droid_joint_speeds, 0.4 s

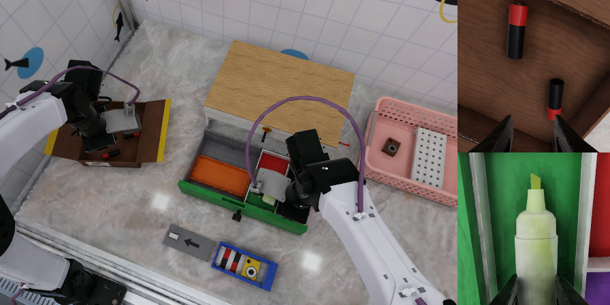R joints 34 117 92 -59 -9 -57, 333 -63 74, 0 18 -98, 100 0 0, 24. L joints 14 102 71 -51 -4 64, 334 406 74, 11 10 -99, -74 -66 -16, 28. Camera 144 0 753, 36 14 -92, 35 -94 0

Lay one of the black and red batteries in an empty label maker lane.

[0.00, -0.01, 0.01, -0.01, -0.01, -0.01, 0.58, -0.01, 0.21, 0.05, -0.03, -0.01, 0.02, 0.70]
